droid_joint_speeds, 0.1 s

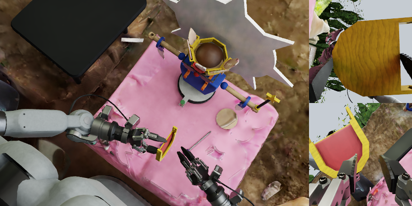R joints -44 47 -44 73 88 16 -67, 310 7 177, 18 96 20, 70 2 -72, 34. L joints 73 -31 15 -99 -122 30 39, 281 58 212, 37 -93 2, 26 13 96, 88. Camera 158 -1 1275, 20 16 -97, 64 -77 0

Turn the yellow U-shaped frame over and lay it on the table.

[0.00, 0.00, 0.00, 0.00, 0.00, 0.00, 0.00, 0.66, 0.00, 0.00, 0.00, 0.00, 0.00, 0.00, 0.00, 0.54]
